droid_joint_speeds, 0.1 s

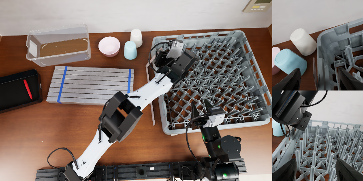R joints 2 0 1 -6 -5 -4, 244 -228 191, 99 11 -10, 12 -99 6, 48. L joints -48 144 120 -16 -54 -9, 516 -114 148, 89 21 -40, 4 -92 -39, 46. Camera 71 25 795, 37 -2 -93, -4 -100 0

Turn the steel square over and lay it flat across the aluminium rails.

[0.00, 0.00, 0.00, 0.00, 0.00, 0.00, 0.48, -0.01, -0.01, -0.02, 0.00, -0.01, -0.01, 0.51]
